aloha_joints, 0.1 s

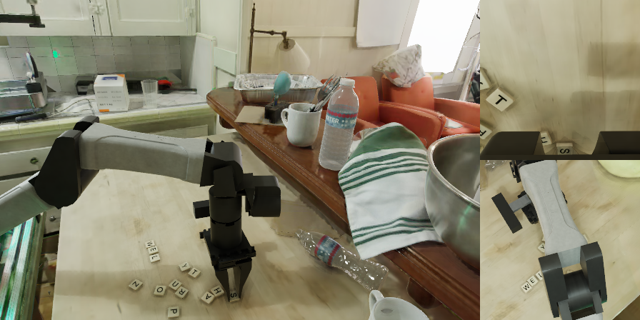R joints -24 149 140 -80 4 -105, 448 -260 13, 0 -9 -100, 99 -15 1, 15. Camera 282 -590 482, 40 79 -46, 90 -44 4
[-0.417, 2.592, 2.446, -1.394, 0.078, -1.838, 0.20]

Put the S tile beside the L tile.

[-0.417, 2.533, 2.446, -1.381, 0.074, -1.838, 0.11]
